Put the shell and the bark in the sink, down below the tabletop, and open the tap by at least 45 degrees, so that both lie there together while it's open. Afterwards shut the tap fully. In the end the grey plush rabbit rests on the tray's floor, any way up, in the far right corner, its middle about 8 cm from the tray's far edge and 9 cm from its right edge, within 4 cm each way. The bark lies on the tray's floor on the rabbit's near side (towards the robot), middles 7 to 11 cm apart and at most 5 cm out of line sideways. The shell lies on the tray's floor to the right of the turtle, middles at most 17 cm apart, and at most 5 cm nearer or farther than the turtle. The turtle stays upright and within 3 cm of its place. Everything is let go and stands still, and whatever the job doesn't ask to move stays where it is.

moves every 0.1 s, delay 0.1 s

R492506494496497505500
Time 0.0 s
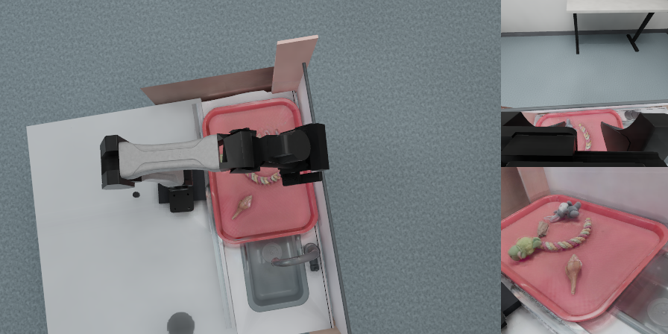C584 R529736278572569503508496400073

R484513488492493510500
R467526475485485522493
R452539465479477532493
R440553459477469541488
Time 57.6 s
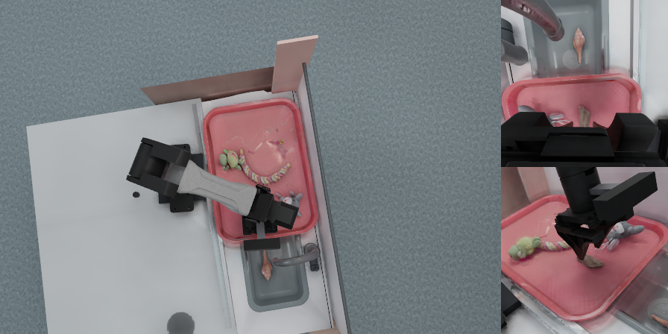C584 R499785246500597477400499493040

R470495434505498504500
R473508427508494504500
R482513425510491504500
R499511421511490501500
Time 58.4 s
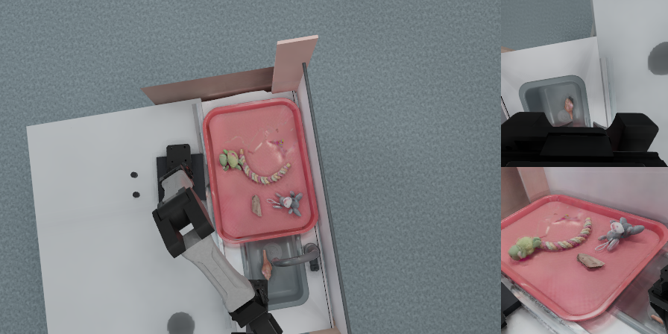C584 R495784196498599486400497498043

R535557527514495501500
R514555524510499501500
R505549513506501501500
R501540504503502500500
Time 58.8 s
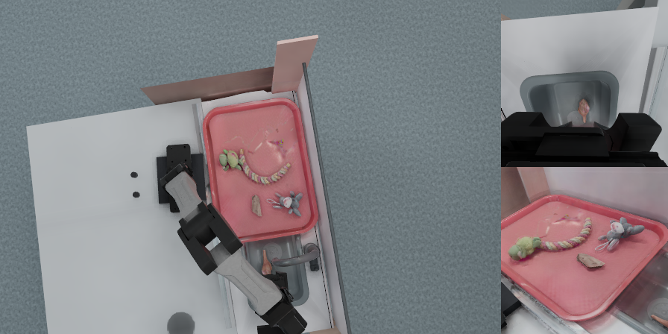C584 R507797201497600497400497491044

R502536502
R501534502
R500533504
R499528505
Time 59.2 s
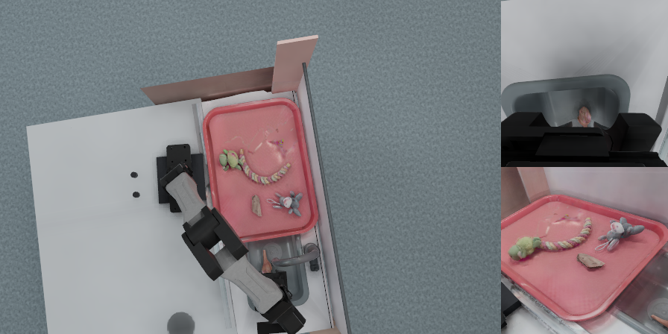C584 R507804201497600496400497492044

R498521506
R498516505
R498515506503500500500
R497515507503500501500
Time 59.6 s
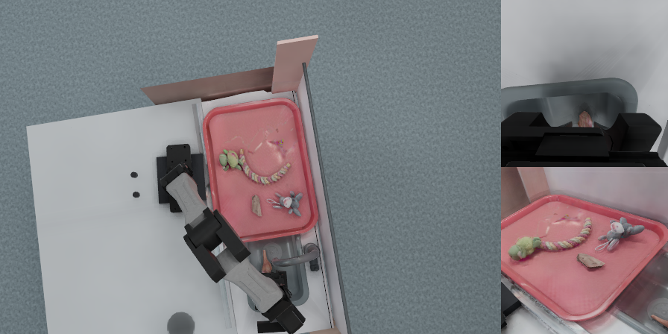C584 R508806200498600496400497492044

R497515507504500501500
R496513507504500501500
R497509505
R499503503
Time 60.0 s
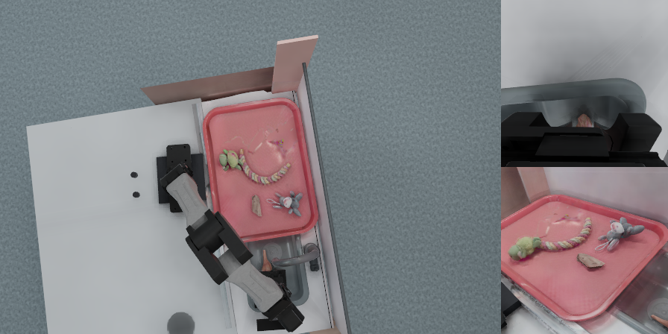C584 R506810202496600499400496492044

hold
R501499498
hold
hold
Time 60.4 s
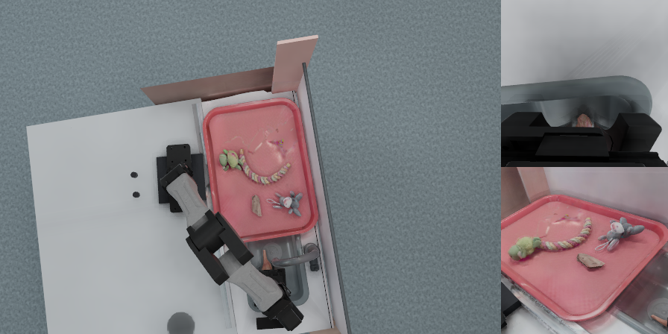C584 R507810202497600499400497492044

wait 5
R501499499499500500460
R501499499499500500460
R500499499499500500469
R500499500499500500472
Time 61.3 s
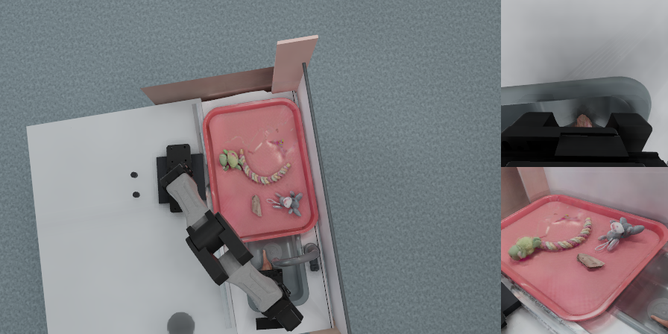C584 R507810202497600499400497492029

R500499500499500500472
R500499500500500500472
R500488500
R500477500
R497452499
R496428495
R475427496
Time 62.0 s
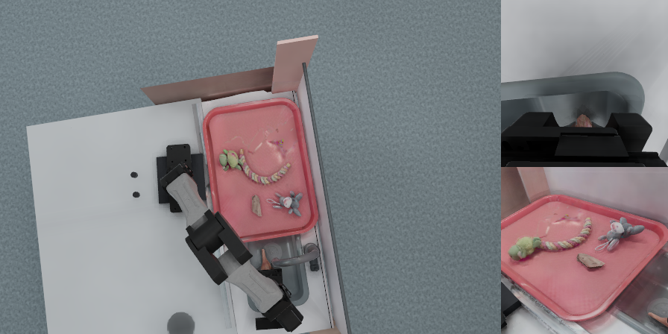C584 R506804202496600501400496492029

R452438499498501498490
R444463534501504500490
R449483567504506503490
R465492588504504503490
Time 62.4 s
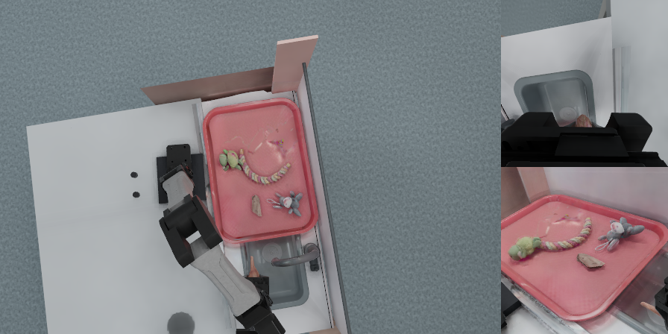C584 R491789207498600498400498499029

R480489590501503500490
R490482581498499498490
R494479577497495497490
R498491564498493498490
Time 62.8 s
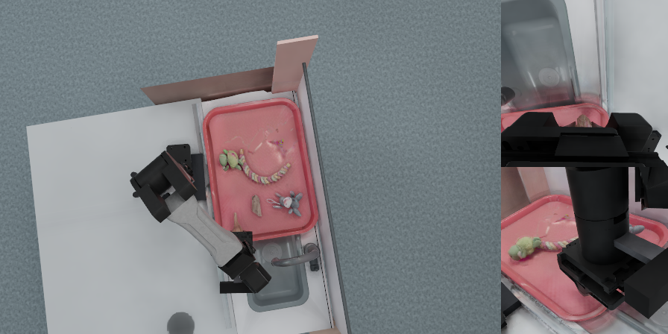C584 R485785234497600500400497495029

R496506556500493500490
R494520534501497502490
R496526516
R502523502
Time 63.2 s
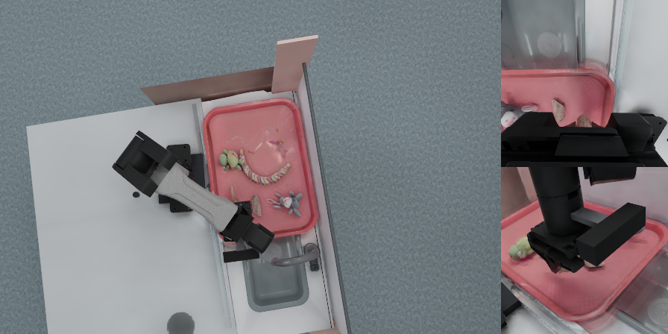C584 R483788251496600500401496485029

R505521497498502498490
R505514497
R503507498
R502503498
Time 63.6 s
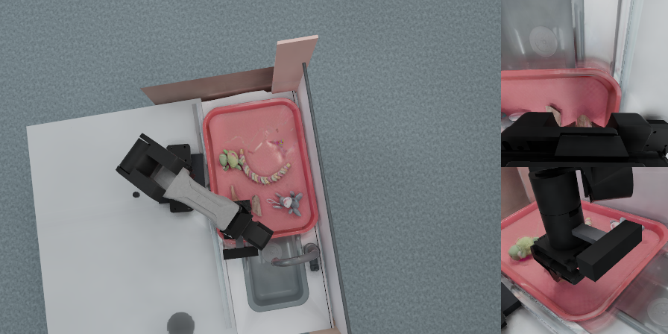C584 R484793251497600499401497487029

R500502499
R499502501
R498502501
R498502501
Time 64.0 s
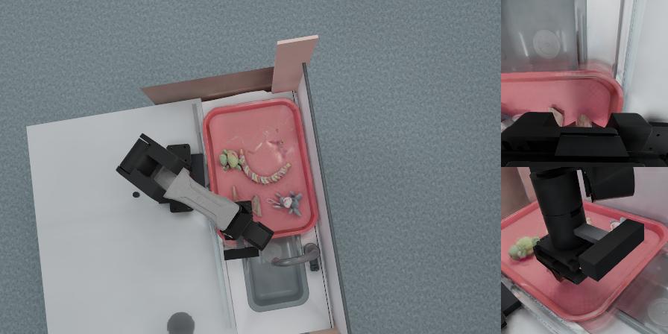C584 R485793250498600498401498487029

R498501501
R498501501
hold
hold
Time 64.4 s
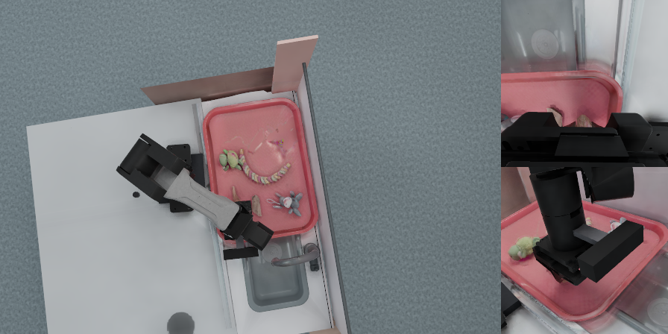C584 R484793250498600498401497488029

hold
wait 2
R500499500500500500522
R500499500500500500522
R500499500500500500521
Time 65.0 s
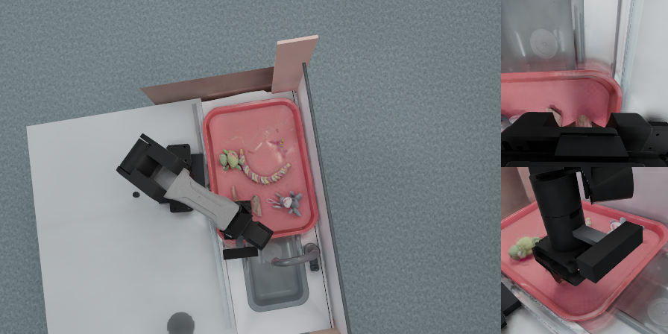C584 R484793250497600498401497488047

hold
R500489500
R500479500
R500455493
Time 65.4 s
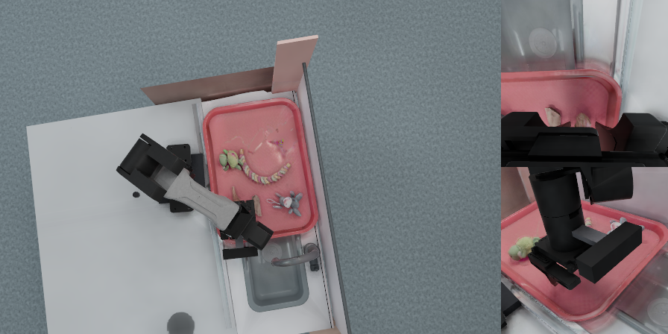C584 R483793251496600499401496488050

R501435486
R498431477
R489437474
R483457482502497503500
